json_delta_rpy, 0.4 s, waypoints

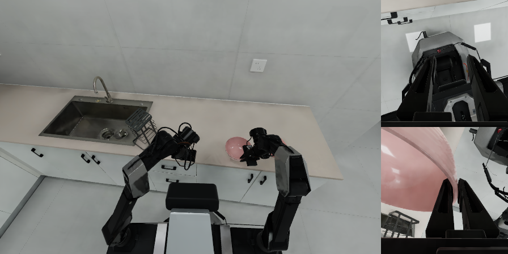R 352 -253 102, 18 33 -93, -96 -13 -23, 5. L 297 29 213, 34 -23 -91, -23 -96 16, 33. Camera -97 -12 903, 64 4 -76, 4 -100 -2

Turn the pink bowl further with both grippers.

{"right": {"position": {"x": -14.5, "y": 46.5, "z": 19.8}, "rotation": {"roll": -12.9, "pitch": -7.9, "yaw": 28.0}, "grip": 0.00}, "left": {"position": {"x": 0.0, "y": 0.0, "z": 0.8}, "rotation": {"roll": 0.1, "pitch": 0.1, "yaw": 0.1}, "grip": 0.37}}
